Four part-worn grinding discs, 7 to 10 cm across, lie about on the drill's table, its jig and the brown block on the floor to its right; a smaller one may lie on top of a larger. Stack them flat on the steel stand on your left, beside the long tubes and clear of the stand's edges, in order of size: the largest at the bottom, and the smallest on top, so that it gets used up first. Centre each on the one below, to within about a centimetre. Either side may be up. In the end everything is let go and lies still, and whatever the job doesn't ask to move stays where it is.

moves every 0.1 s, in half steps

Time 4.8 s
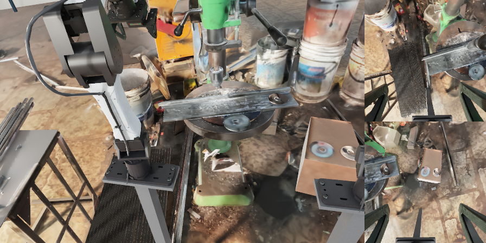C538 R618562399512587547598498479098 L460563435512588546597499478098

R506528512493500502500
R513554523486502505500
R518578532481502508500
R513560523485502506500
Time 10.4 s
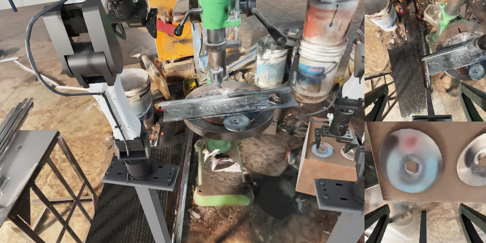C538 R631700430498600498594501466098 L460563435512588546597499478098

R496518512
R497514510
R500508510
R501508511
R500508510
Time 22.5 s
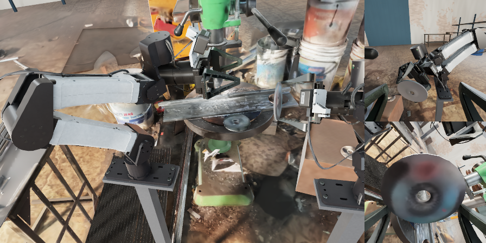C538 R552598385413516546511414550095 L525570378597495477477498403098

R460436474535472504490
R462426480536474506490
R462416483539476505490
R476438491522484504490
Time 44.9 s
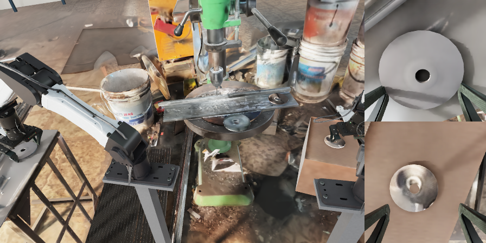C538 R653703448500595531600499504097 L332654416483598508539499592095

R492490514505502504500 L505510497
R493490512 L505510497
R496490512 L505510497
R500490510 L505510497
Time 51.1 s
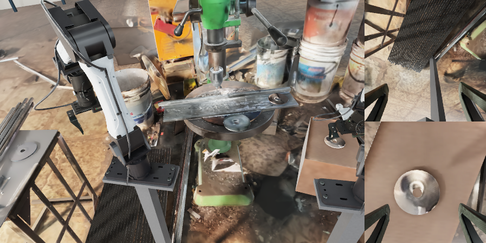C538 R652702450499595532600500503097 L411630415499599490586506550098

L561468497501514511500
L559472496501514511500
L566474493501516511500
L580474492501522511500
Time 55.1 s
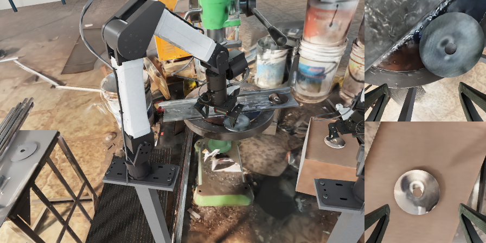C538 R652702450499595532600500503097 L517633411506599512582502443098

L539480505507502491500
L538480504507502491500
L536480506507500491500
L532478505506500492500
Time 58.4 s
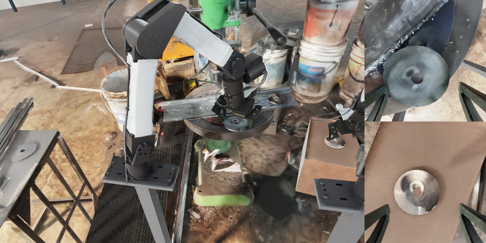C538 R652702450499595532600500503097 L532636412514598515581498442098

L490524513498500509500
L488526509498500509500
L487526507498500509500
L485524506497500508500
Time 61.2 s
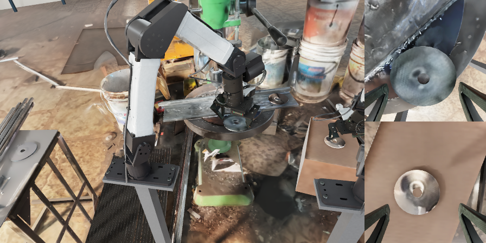C538 R652702450499595532600500503097 L530636414510599514581500442098

L503494500
L503496500
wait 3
L501506498
L501512498
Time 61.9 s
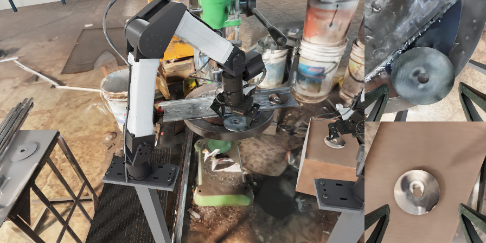C538 R652702450499595532600500503097 L531636414511598514581500442098

L500518500
L498524499
L494530495
L489536491498500506500
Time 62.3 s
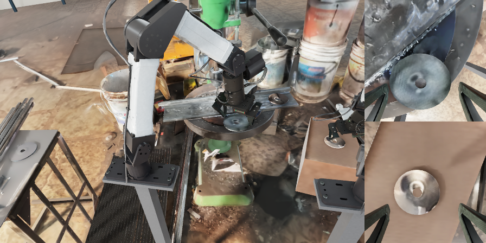C538 R652702450499595532600500503097 L533635415514598516581498442098

L485538490497500508500
L480538487494500511500
L477540487494500511500
L478538486494500511500
L478540486494500511500
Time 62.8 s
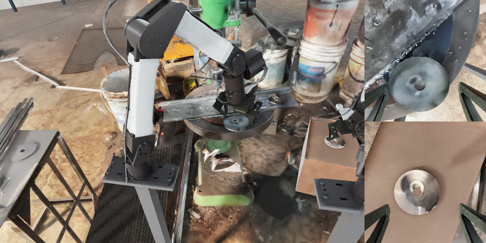C538 R652702450499595532600500503097 L533635415515597517581498442098

L478540486494500511500
L480534490494500511500
L488522493497498508500
L494512495
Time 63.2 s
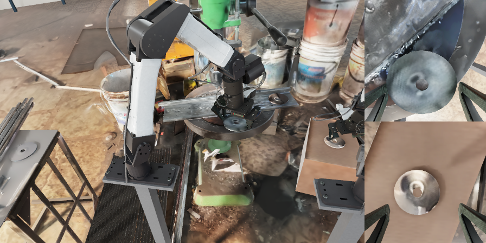C538 R652702450499595532600500503097 L531638414512598515581499442098

L494510495
L492510497498500503478
L494510498498498503478
L497510495496500502488
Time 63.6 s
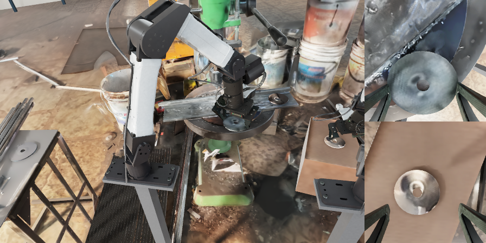C538 R652702450499595532600500503097 L531639415511598516581501442089

L497508495496500502488
L497508495496500502488
L498508493
L498508493
L498508493
L497508495
L497496495
L498482493
L497460490
L497438490
L505440497502500494490
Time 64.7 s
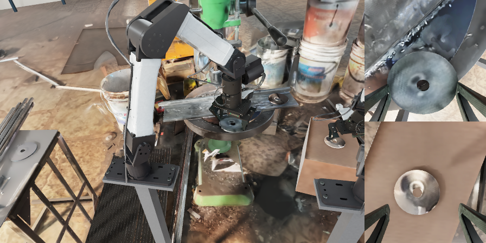C538 R652702450499595532600500503097 L527638412504599512581504442089

L521444506505500487490
L530446511508500483490
L530448511508500483490
L530448511508500483490
L530448511506500482490
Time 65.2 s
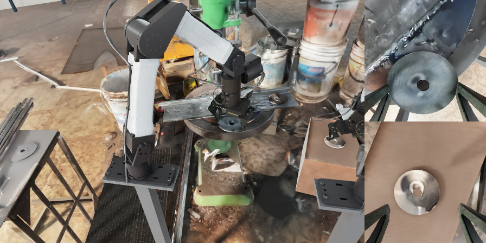C538 R652702450499595532600500503097 L527636412505599512581503442089

L527454511507500485490
L518470506503500490490
L507490501
hold
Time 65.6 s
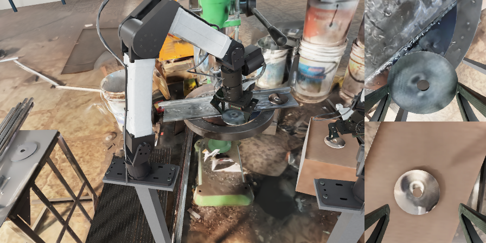C538 R652702450499595532600500503097 L530631414510598515581500442089

hold
hold
hold
L473490492500494503490
L447478484501490506490
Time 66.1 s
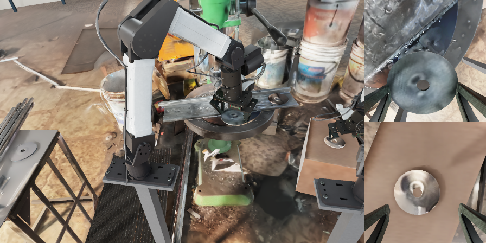C538 R652702450499595532600500503097 L529629413510598514582500443089

L426468478503488505490
L435484482501490506490
L426496488501486508490
L413500488500484513490
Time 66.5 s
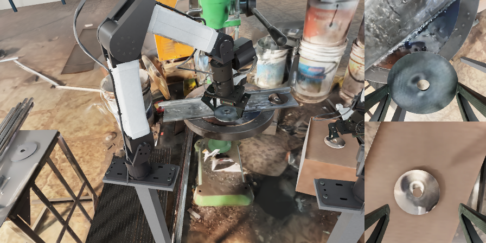C538 R652702450499595532600500503097 L521623409511598515584499446089

L396496487500480516490
L420498495503484512490
L422502502501482511490
L408510501499480514490
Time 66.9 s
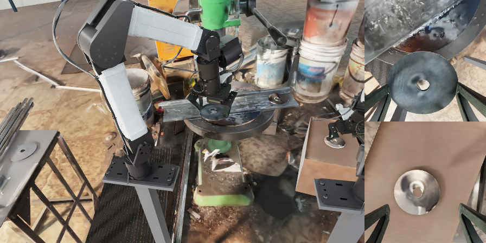C538 R652702450499595532600500503097 L510619408507598516588501453089

L392508502499476514490
L418510501500482513490
L419512505500480513490
L408518507496476515490
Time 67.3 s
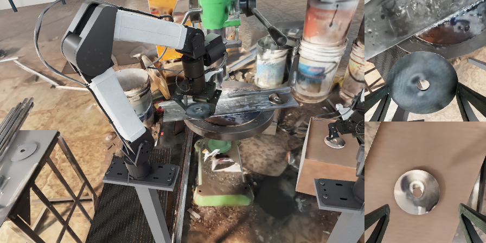C538 R652702450499595532600500503097 L498618409503599516593503463089

L391518509495472516490
L418516507496480515490
L419518505495482513490
L411520506492480514490
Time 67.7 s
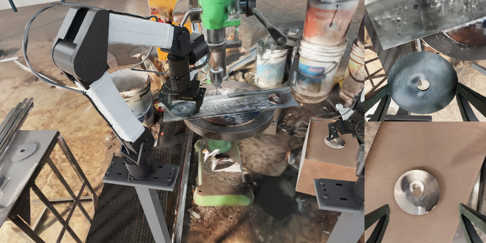C538 R652702450499595532600500503097 L486617411498599515597505478089

L398522507490476513490
L398522504489476511490
L399522502486476512490
L407522498485478509490
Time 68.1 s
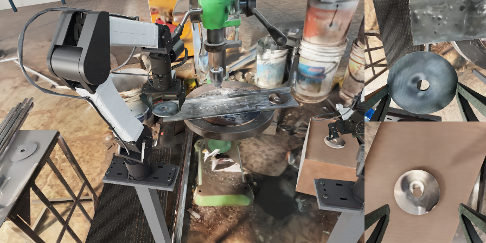C538 R652702450499595532600500503097 L471617415493599511600508497089

L410524498485478506490
L408524497483478505490
L414526493483480505490
L415526492483480502490
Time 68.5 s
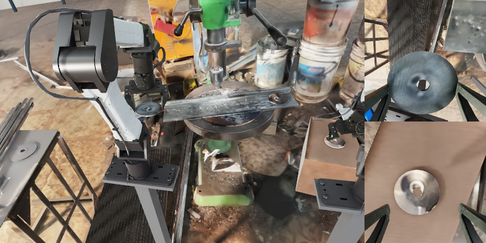C538 R652702450499595532600500503097 L457618417490599507599509515089

L414528493482480501490
L412526495483478499490
L414524499486480499490
L415518505491480498490
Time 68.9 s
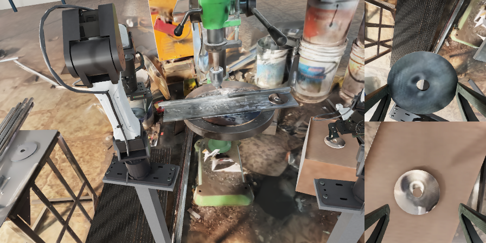C538 R652702450499595532600500503097 L442620416490599498594510531089

L413516508494480498490
L439514506496490499490
L438516505496490499490
L428518504497488498490
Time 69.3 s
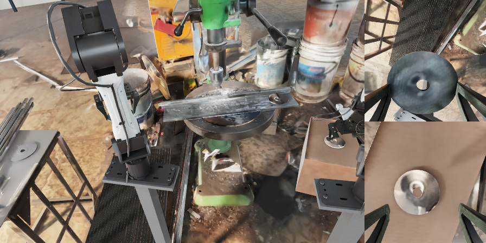C538 R652702450499595532600500503097 L431621417491600497590509542089

L412520505497482498490
L438518502494488498490
L438520502496490499490
L428522502498488499490
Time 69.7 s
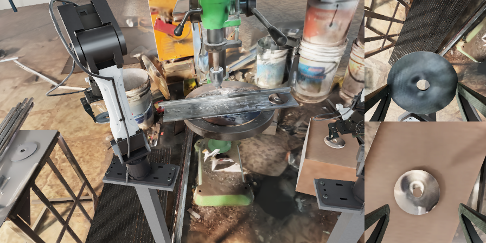C538 R652702450499595532600500503097 L420622418492600497585509552089

L410524501498482499490
L436522498497490498490
L436522498498490499490
L427524499500488500490
